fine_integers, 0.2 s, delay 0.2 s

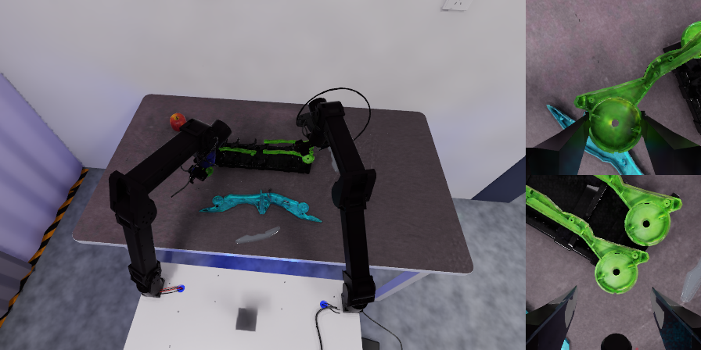R 492 -183 137, 17 9 -98, 48 -88 0, 62. L 361 185 163, 22 20 -96, 89 -44 11, 45. Camera -180 -47 941, 57 4 -82, 7 -100 0
49217,-18256,13733,-29861,-7638,-2974,6229,36138,18497,16318,-25774,-16371,-4520,4486

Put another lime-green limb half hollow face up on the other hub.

49320,-18230,13420,-29974,-7549,-2966,6286,33170,17525,12208,-21933,-19078,-4256,3240
